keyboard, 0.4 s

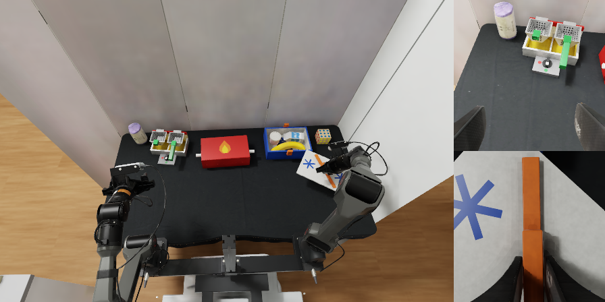R 412 937 516, -16 95 29, 96 8 25, 14. L -346 756 391, -12 61 78, 99 -1 16, 72. Camera 1042, -2 83 55, 100 3 0

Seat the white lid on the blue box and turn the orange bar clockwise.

R> a22 r14 w38 q6 x14
